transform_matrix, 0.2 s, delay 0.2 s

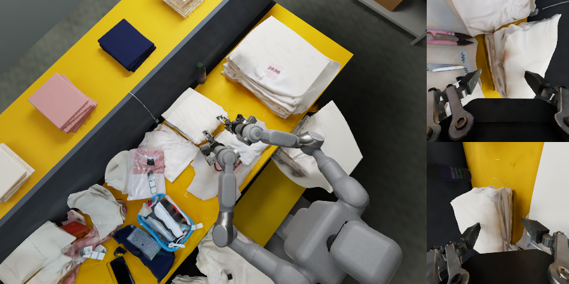R 712 -187 117, 65 0 -76, -76 0 -65, 88. L 722 -69 107, 63 -17 -76, 73 -20 65, 88. Camera 497 142 1428, 13 -16 -98, -77 -63 0
right matrix: -0.005 -0.757 0.654 0.712 -1.000 0.004 -0.003 -0.187 0.000 -0.654 -0.757 0.117; gripper: 0.088
left matrix: 0.265 0.731 0.629 0.722 0.964 -0.199 -0.175 -0.069 -0.003 0.653 -0.758 0.107; gripper: 0.088

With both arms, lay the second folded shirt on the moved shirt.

right matrix: 0.051 -0.555 0.830 0.710 -0.999 -0.026 0.044 -0.188 -0.003 -0.831 -0.556 0.127; gripper: 0.077
left matrix: 0.350 0.528 0.774 0.722 0.937 -0.192 -0.292 -0.068 -0.006 0.827 -0.562 0.118; gripper: 0.077
